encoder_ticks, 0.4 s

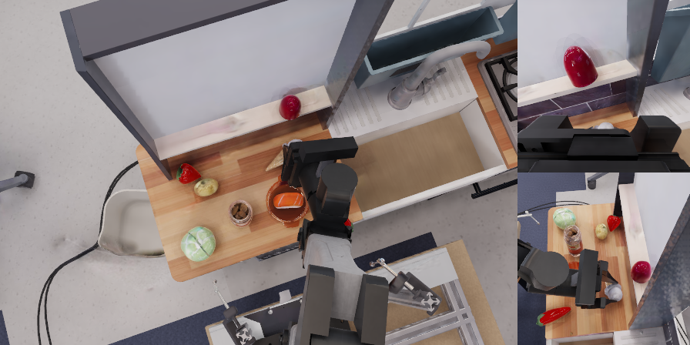R joints -27 95 23 46 -22 2, 354 -106 40, 91 -4 -41, -13 -97 -20, 39. Camera 154 41 966, 19 -7 -98, -29 -96 1
1743,3129,2308,2573,1799,2075,39

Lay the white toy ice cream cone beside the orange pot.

1743,3125,2306,2569,1799,2078,58
